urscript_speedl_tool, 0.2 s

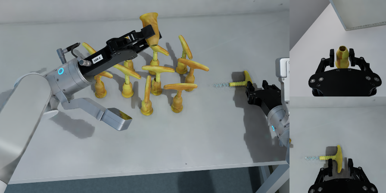R 301 814 531, -9 47 88, 99 0 10, 33. L 13 499 429, 85 -49 20, 35 80 49, 29. Camera 870, 1 85 52, 100 -1 0

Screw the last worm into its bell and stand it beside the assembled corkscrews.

speedl(in_tool([0.000, 0.000, 0.000, 0.00, 0.00, 0.00]), a=5) # right
rq_move(140) # right
speedl(in_tool([-0.061, -0.075, 0.071, 0.24, 0.08, 0.68]), a=5) # left
rq_move(255) # left
